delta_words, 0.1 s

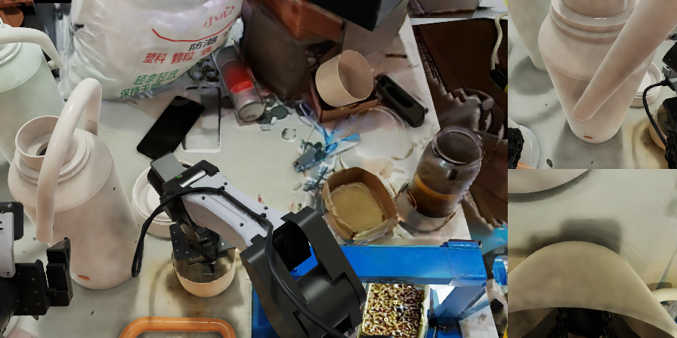R -83 848 404, 2 100 8, 97 -4 24, 23. L -281 579 285, -2 53 85, 100 1 2, 94. Camera 886, 0 82 57, 100 0 0

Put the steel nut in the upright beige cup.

R left 4 up 1 near 8 tipnear 1 ccw 1 tipleft 1 close 3 L right 0
